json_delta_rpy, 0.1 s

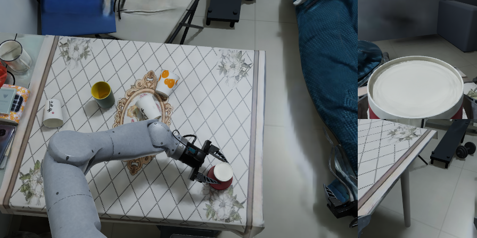R 258 -404 209, 78 29 -55, 36 -93 2, 81. L 281 -83 89, -33 -90 -30, -94 35 -1, 70. Camera 92 44 1095, 34 3 -94, 8 -100 0

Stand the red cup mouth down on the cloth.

{"left": {"position": {"x": 0.1, "y": 0.1, "z": -1.6}, "grip": 0.77}}
